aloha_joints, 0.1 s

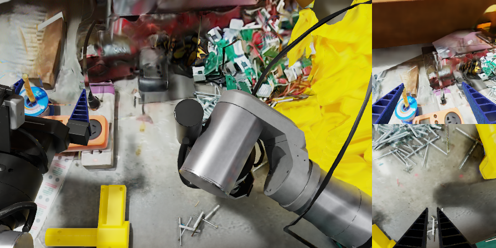R joints -50 -21 44 -100 -41 106 -3, 329 -48 50, 11 -2 -99, -40 -92 -2, 18. L joints 11 11 1 -133 16 40 94, 445 227 192, 96 -13 -26, -14 -99 -2, 103. Camera 148 -2 835, 35 1 -94, 3 -100 0
[0.190, 0.196, 0.016, -2.326, 0.277, 0.691, 1.647, 1.00, -0.866, -0.362, 0.771, -1.744, -0.709, 1.854, -0.044, 0.17]

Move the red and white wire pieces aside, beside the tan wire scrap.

[0.190, 0.196, 0.016, -2.326, 0.277, 0.691, 1.647, 1.00, -0.792, -0.357, 0.765, -1.777, -0.741, 1.869, 0.000, 0.18]
